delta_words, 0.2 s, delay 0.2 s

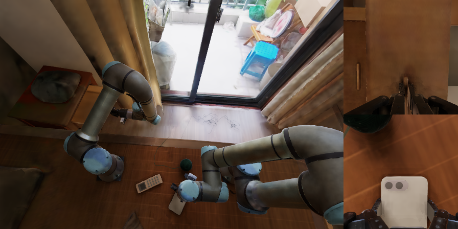R 78 983 34, 0 100 0, 88 0 -48, 72. L -490 1117 623, -99 -1 14, 1 -100 0, 8. Camera 1349, 2 88 47, 100 -2 0

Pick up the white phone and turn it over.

R right 0 tipaway 0 close 40 L right 26 near 5 tipaway 0 close 8
